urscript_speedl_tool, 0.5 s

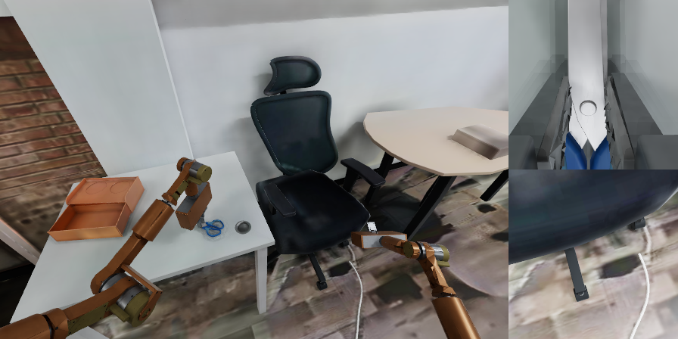R 429 787 522, 0 74 67, 100 -1 1, 84. L -218 687 515, 0 100 0, 29 0 96, 11. Base. Camera 714, -1 64 77, 100 2 0

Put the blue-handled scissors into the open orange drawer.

speedl(in_tool([0.000, 0.000, 0.000, 0.00, 0.00, 0.00]), a=5) # right
rq_move(1) # right
speedl(in_tool([0.005, -0.001, -0.058, 0.00, 0.00, 0.00]), a=5) # left
rq_move(255) # left
set_base([0.000, 0.000, 0.000])
